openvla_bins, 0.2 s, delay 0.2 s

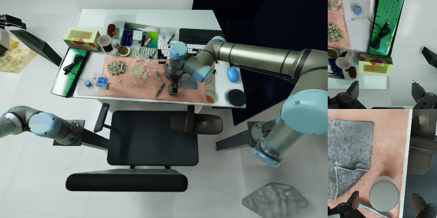R 59 -142 942, -1 33 94, -1 94 -33, 87. L -639 -353 678, 1 -21 98, -100 -1 1, 88. Camera 957, 0 -33 -94

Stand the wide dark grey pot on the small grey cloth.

128 131 136 128 128 128 255 128 128 128 128 128 128 255
